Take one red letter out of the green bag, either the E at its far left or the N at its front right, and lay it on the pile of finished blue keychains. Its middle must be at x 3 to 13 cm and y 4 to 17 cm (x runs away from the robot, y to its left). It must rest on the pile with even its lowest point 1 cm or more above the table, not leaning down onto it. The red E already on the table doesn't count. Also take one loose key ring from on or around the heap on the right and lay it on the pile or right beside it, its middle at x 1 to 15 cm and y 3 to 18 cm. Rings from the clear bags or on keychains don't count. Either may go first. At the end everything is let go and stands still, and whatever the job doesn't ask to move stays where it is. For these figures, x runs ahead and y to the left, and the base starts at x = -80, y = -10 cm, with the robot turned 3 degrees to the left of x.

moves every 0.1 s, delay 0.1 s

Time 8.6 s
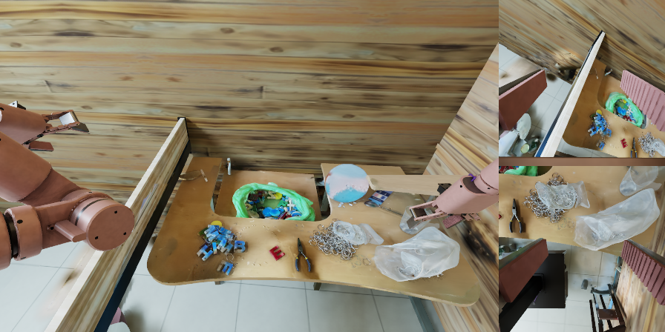C538 R610622345501596526600499499081e646589305 L397571371501561579588463528081e431572317 E500537

B519496505
B519496505
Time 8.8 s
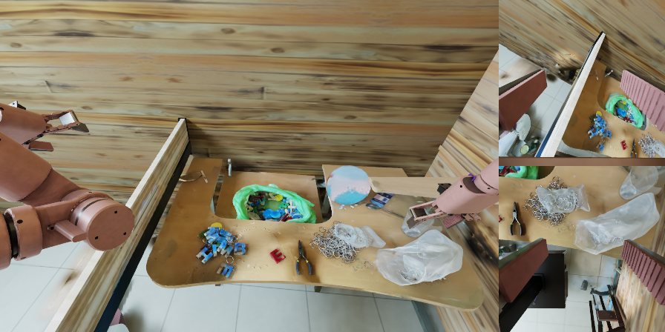C538 R610622345501596526600499499081e646589305 L397571371501561579588463528081e431572317 E500537

B519496505
B519496505
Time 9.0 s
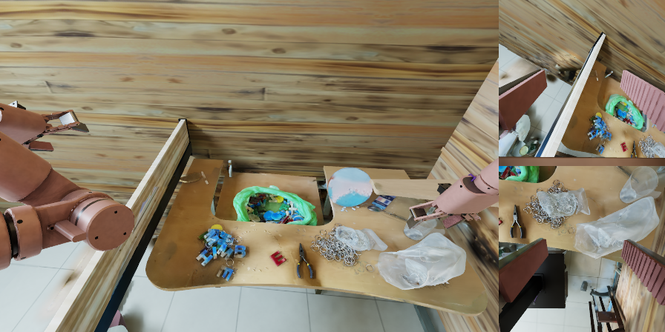C538 R610622345501596526600499499081e646589305 L397571371501561579588463528081e431572317 E500537

B519496505
B520496505
